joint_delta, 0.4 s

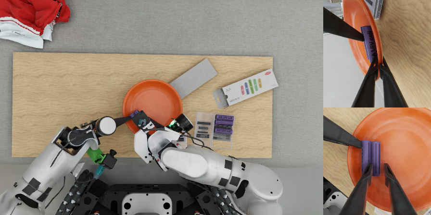R joints -48 -23 74 -9 44 -33 52, 253 12 89, 43 38 -82, 67 -75 0, 17. L joints -25 33 -41 2 73 -18 -34, 251 62 73, 31 -77 -55, -23 50 -83, 4. Camera 287 7 830, 0 -4 -100, 4 -100 4

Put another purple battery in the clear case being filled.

R518536476560479539491499 L500500500501500500500496
